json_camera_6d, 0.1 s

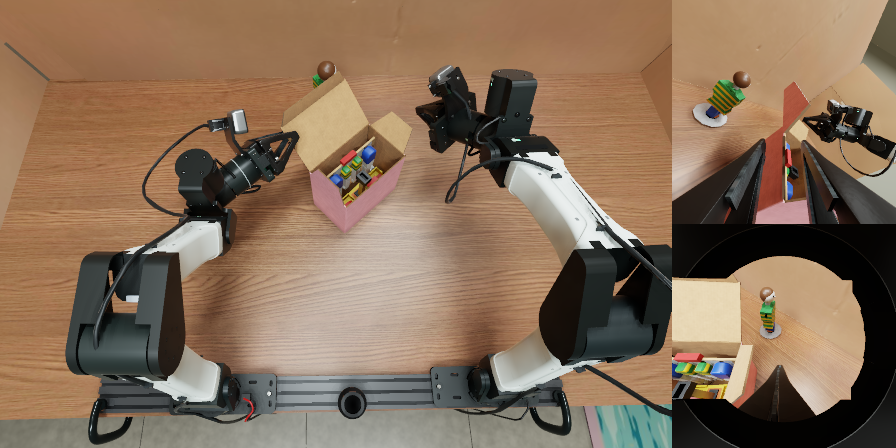R 164 -217 708, -58 -45 68, 74 -64 20, 0. L -88 -160 678, 73 -64 24, 46 21 -86, 39. Camera 784, 0 -35 -94
{"right": {"position": [0.164, -0.217, 0.708], "rotation": [-0.342, -0.616, -0.709, 0.739, -0.643, 0.202], "gripper": 0.000}, "left": {"position": [-0.088, -0.160, 0.678], "rotation": [-0.501, -0.743, -0.444, 0.460, 0.207, -0.864], "gripper": 0.039}}

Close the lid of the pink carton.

{"right": {"position": [0.161, -0.211, 0.723], "rotation": [-0.330, -0.633, -0.700, 0.734, -0.639, 0.232], "gripper": 0.000}, "left": {"position": [-0.088, -0.160, 0.677], "rotation": [-0.501, -0.743, -0.445, 0.460, 0.207, -0.863], "gripper": 0.040}}
